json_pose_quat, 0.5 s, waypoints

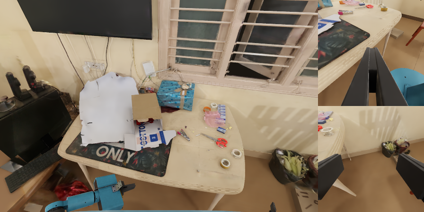R 245 -522 81, 77 -46 -44, -50 -86 1, 72. L 343 125 83, 41 -78 -46, -88 -47 0, 0. Base. Camera 60 -1 831, 75 0 -66, 0 -100 0
{"right": {"position": [0.245, -0.522, 0.081], "rotation": [0.143, 0.820, -0.219, 0.509], "gripper": 0.072}, "left": {"position": [0.343, 0.125, 0.083], "rotation": [0.269, 0.733, -0.441, 0.442], "gripper": 0.000}, "base": [0.000, 0.000, 0.000]}

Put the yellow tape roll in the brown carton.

{"right": {"rotation": [0.144, 0.820, -0.219, 0.509]}, "left": {"rotation": [0.269, 0.734, -0.440, 0.442]}, "base": [0.020, 0.016, 0.000]}
